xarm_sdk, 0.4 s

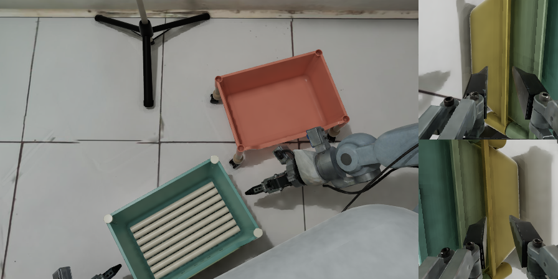R 232 -143 130, 17 74 -65, 4 -67 -74, 25. L 210 246 130, 25 -71 -66, 4 -67 74, 25. Camera 116 35 1197, 26 -13 -96, -44 -90 0
right.set_servo_cartesian([231.7, -143.3, 130.3, -131.3, -8.3, -6.1])
right.set_gripper_position(212)
left.set_servo_cartesian([209.5, 245.6, 130.1, 131.6, -8.0, 12.0])
left.set_gripper_position(213)

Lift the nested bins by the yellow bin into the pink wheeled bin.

right.set_servo_cartesian([229.9, -114.7, 120.3, -131.3, -8.3, -5.5])
right.set_gripper_position(206)
left.set_servo_cartesian([208.3, 217.9, 119.2, 131.4, -8.0, 12.0])
left.set_gripper_position(202)
